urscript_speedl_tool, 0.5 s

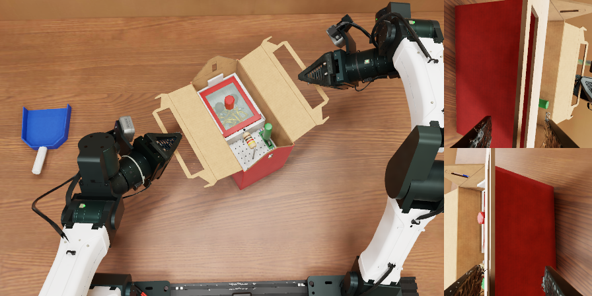R 186 715 413, -81 58 10, 58 76 31, 40. L -100 728 268, 63 43 64, 37 -90 24, 40. Camera 910, 0 94 33, 100 0 0

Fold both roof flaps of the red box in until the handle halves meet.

speedl(in_tool([0.001, -0.001, 0.000, 0.00, 0.00, 0.00]), a=5) # right
rq_move(147) # right
speedl(in_tool([-0.001, 0.003, 0.000, -0.01, 0.00, 0.01]), a=5) # left
rq_move(148) # left
